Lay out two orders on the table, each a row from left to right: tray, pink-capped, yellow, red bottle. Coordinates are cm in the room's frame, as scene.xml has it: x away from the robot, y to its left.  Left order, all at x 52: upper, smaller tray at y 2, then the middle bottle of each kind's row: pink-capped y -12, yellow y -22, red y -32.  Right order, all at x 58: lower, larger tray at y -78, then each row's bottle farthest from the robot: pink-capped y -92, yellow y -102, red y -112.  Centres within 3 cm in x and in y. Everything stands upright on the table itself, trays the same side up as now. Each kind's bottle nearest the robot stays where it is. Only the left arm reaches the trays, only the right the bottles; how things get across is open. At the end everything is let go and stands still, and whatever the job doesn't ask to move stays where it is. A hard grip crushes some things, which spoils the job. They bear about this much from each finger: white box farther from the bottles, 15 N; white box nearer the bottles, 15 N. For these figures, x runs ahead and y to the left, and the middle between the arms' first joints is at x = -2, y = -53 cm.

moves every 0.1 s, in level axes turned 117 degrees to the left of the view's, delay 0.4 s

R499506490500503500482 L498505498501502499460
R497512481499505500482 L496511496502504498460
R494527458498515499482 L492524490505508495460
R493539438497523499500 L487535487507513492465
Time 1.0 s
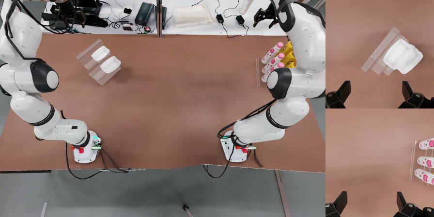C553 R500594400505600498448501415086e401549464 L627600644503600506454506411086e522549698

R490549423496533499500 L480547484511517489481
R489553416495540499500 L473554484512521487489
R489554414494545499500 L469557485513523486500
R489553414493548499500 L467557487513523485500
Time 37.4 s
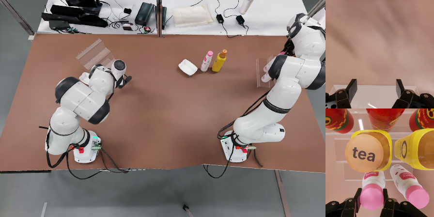C553 R467653335500600500419500559040e414564440 L585700628537591518459499591067e484564660

R499501501 L509494492500502497500
R499501501 L509494492500502497500
R499501501 L510494494
R499501501 L509494495
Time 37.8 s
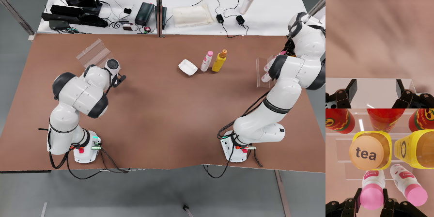C553 R467652335500600500419500559040e413564440 L590701634536591518458499591067e490563660

R499501501 L508495496
R499501501 L507496497
R499501501 L505497498
L503498499
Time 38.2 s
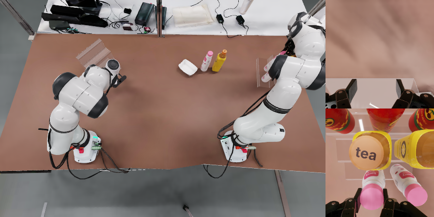C553 R467652335500600500419500559040e413564440 L590701633538591517461499592067e490563660

hold
hold
hold
hold
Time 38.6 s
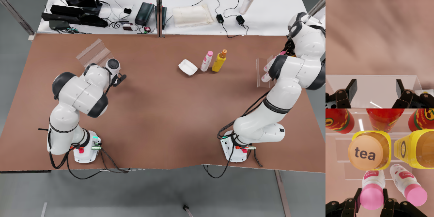C553 R467652335500600500419500559040e413564440 L592700632539591516461501592067e490563660

hold
hold
hold
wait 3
R506501509 L502500500
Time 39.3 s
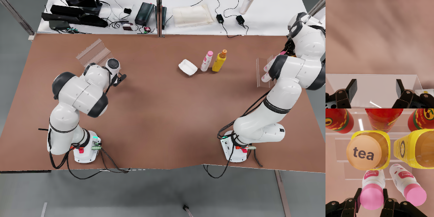C553 R467652336500600500419500559040e413564441 L592700632539591517460500592067e490563660

R511500518 L505501500
R523500541 L508501500
R533499561 L510501501
R539499580 L512501501
R540499591 L512502501
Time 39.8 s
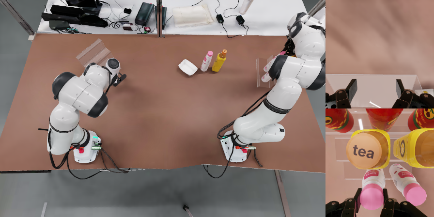C553 R468653337500600500419500558040e413563442 L592700632539591517460500592067e490563660

R534499596 L512503501
R528499596500499499490 L511504500
R522500594500497499490 L511504500
R519500593500495499490 L512504500
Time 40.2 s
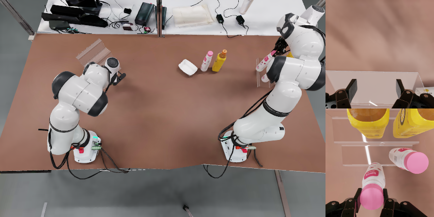C553 R480653356499600500419499558040e411558450 L595699632539591517459501591067e492563660

R516500592500494499490 L511504501
R515501592500493499490 L511504501
R513501592500492499490 L509504501
R512501592500492499490 L508504501
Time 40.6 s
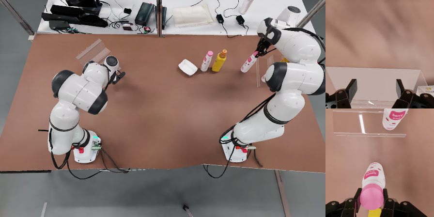C553 R490653386499600500417499555040e404551461 L598699632539591516458502591067e494563660

R512501591500491499490 L507503502
R512501590500491499490 L506503502
R512501589500490499490 L506503502
R512501589500490499490 L506503502
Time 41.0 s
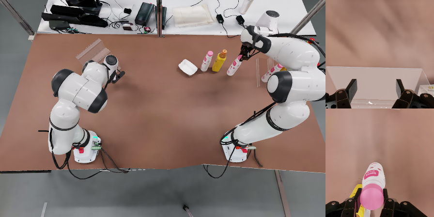C553 R495654413499600500412499548040e397548468 L599699632538591516458502591067e495563659

R513501589500490499490 L506503502
R514501589500490499490 L505503501
R515501589500490499490 L504503501
R516501589500490499490 L503502500
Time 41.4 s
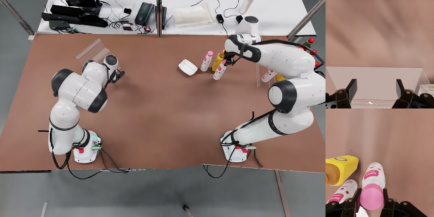C553 R500655443499600500407499537040e392546474 L599699632538591516459501591067e495563659

R518501589501491499490 L502501499
R521502589501492499490
R526503590502493500490
R532504591502493501490
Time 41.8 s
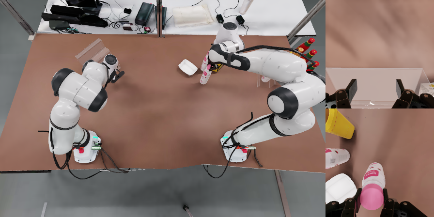C553 R503655476499600499403500523040e391546479 L600700633538591517460500592067e496564659

R537505591502494501490
R540507591502495502490
R537515576501498503490
R533522561501500503490
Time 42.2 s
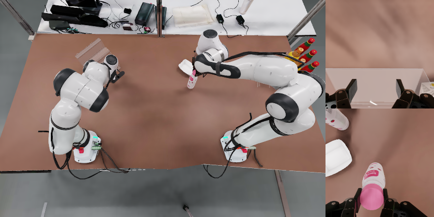C553 R505655504502600499401502512040e393546483 L601700633539590517461499592067e496565658

R526527535500501504490
R521527516500502503490
R518519504501502502490
R516511500
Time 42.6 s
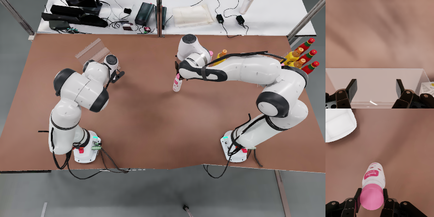C553 R511656528503600500400503506040e401549487 L601700633539590517461499592067e496565658

R515505500
R514502499 L498500501
R514502499 L498500501
R512503499 L498500501
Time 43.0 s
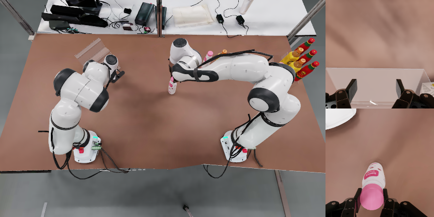C553 R513663534501600499400501505039e409552489 L601700633539590517460500592067e496565658

R509504500 L498500501
R504504501 L499500502
R500502501 L499500502
R497502501 L499501502
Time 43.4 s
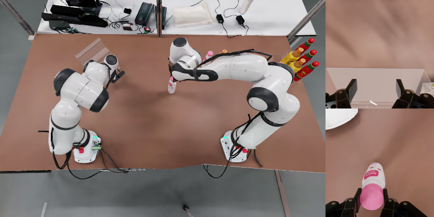C553 R515662534501600500400501506039e410552489 L601700632539590517460500592067e496565658

R496501501 L498501502
R496501501 L498501502
R496501501 L498501502
R496501501
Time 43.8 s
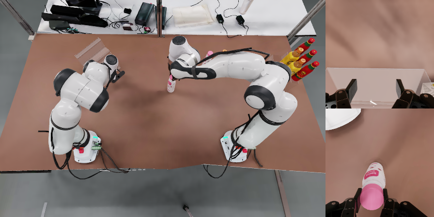C553 R518663534501600500400501507039e412553490 L601700632539590517460500592067e496565658

R496501501
R496501501
R496501501
R496501501
R496502501500500501528 L496498499500500500461
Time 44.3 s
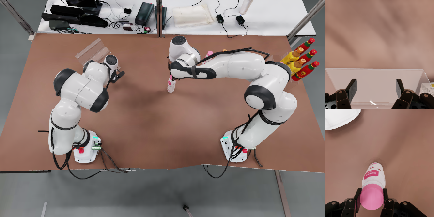C553 R518663534501600500400501507039e412553490 L600700633539590517460500592067e496565658

R496503501500500501528 L491497499500500500461
R496492500500500501528 L481493502500500500461
R498481500500500500523 L473490505500499501477
R498464492500500499510 L468484514497498502494
R496451484 L466479523494498504500
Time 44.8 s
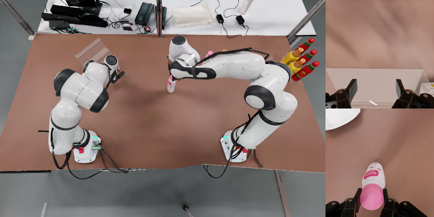C553 R517663534500600500400500508045e412553490 L600700633539590517461500592051e494564658

R489450457 L467475535489497506500
R483456433500501498500 L468474543484498508500
R477468413500502499500 L470479549480499511500
R471480403499503499500 L470487552478501513500
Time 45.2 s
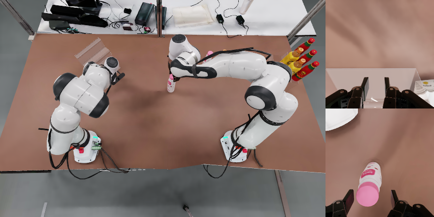C553 R516659534498600500400498508067e411552489 L596696635542589518461500592028e489562661

R467487402499504499492 L475498553476502515500e537461597
R465490404499504498492 L482504556475502515500e539471591
R465490407499504498492 L493511559474501514500e547480581
R465490408499505498500 L503516566473501513500e553487578
